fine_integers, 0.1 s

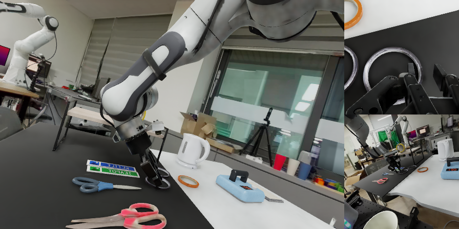R 538 115 41, -28 -64 -71, -92 40 0, 34. Camera 50 397 264, 88 -47 0, -44 -84 30
53776,11461,4111,13309,-20419,5445,3399

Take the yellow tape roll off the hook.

54722,12128,9058,13470,-21570,5806,3363
